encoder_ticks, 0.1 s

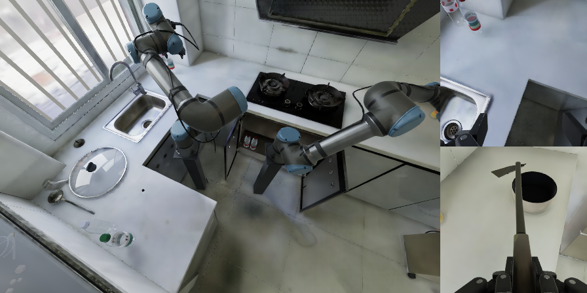R joints -166 -135 -57 -39 83 10, 66 -1250 248, 2 -66 -75, -100 -2 -1, 24. L joints -46 -53 -110 -85 73 40, 369 366 419, 49 2 -87, 1 -100 -2, 87. Camera -562 7 977, 52 7 -85, 8 -100 -3
160,516,1403,1608,2992,2163,24,1529,1447,793,1084,2875,2501,87

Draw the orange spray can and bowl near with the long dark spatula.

103,439,1524,1551,3031,2137,0,1529,1447,793,1084,2875,2501,87
